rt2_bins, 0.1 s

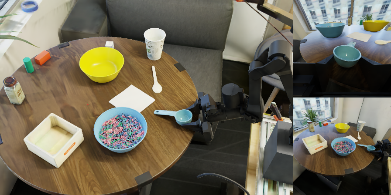R 392 37 16, 92 27 -28, 27 -96 -6, 55. Camera 319 749 928, 19 -64 -75, -96 -28 0

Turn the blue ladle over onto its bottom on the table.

0 128 128 128 128 128 128 100
